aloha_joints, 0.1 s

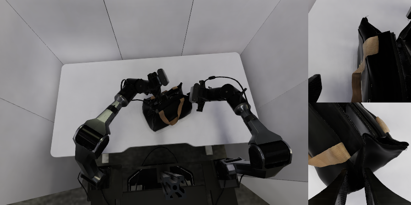R joints 3 88 -57 42 47 -100, 332 -155 192, 29 55 -78, 96 -20 21, 20. L joints -34 109 -89 -29 41 57, 384 -32 201, 27 -58 -77, -95 -29 -11, 100. Camera 10 29 991, 36 -1 -93, -6 -100 -1
[-0.602, 1.899, -1.560, -0.500, 0.714, 0.993, 0.99, 0.061, 1.542, -1.003, 0.736, 0.820, -1.753, 0.20]

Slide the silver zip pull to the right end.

[-0.621, 1.924, -1.610, -0.463, 0.741, 0.947, 1.00, 0.061, 1.542, -1.003, 0.736, 0.820, -1.753, 0.00]
